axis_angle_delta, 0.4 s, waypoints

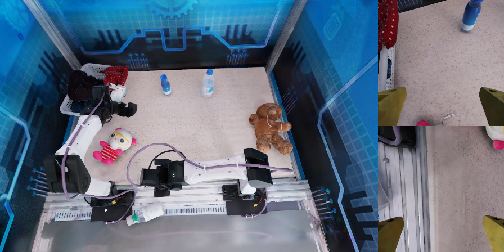R 56 75 137, 27 36 -89, 96 -1 29, 92. L 402 239 178, 65 -26 -71, -36 -93 1, 84. Camera -144 -49 978, 46 -1 -89, -5 -100 -1

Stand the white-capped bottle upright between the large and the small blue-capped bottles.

right position: -6.5 1.5 -1.2; rotation: -0.80 0.42 0.43 15.5; gripper: 9.3
left position: -0.3 0.3 1.9; rotation: -0.21 -0.96 -0.19 2.7; gripper: 8.5
